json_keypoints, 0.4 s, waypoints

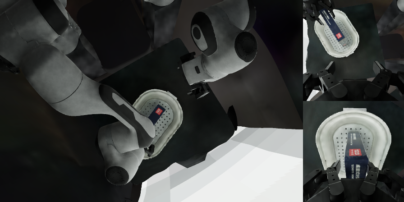R 540 -115 123, -17 30 -94, -89 -45 2, 56. L 429 113 294, -3 -34 -94, -99 10 0, 85. Camera 485 -47 1252, -5 2 -100, 45 89 0
{"right": {"points": [560.3, -150.7, 235.8, 573.9, -97.9, 122.3, 505.7, -132.2, 123.9]}, "left": {"points": [433.3, 153.6, 406.3, 377.1, 118.0, 293.6, 481.2, 107.1, 293.7]}}

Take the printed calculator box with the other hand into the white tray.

{"right": {"points": [565.8, -162.4, 278.7, 594.1, -102.5, 165.9, 500.2, -148.4, 166.3]}, "left": {"points": [433.4, 153.3, 406.2, 377.0, 117.7, 293.4, 481.5, 106.8, 293.6]}}
